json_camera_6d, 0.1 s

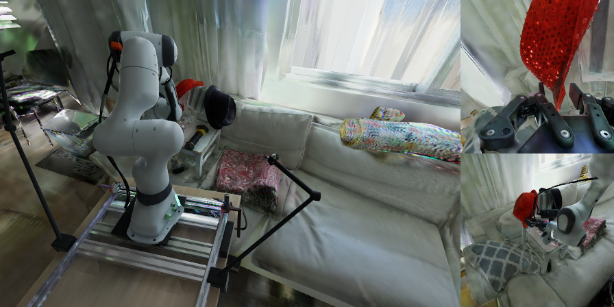R -330 -305 1443, 24 -50 83, 85 53 7, 43. Camera 1135, 0 -76 -65
{"arm": {"position": [-0.330, -0.305, 1.443], "rotation": [0.472, -0.685, -0.555, 0.848, 0.526, 0.072], "gripper": 0.043}}

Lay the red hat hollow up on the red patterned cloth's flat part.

{"arm": {"position": [-0.333, -0.299, 1.456], "rotation": [0.481, -0.690, -0.541, 0.842, 0.535, 0.066], "gripper": 0.002}}
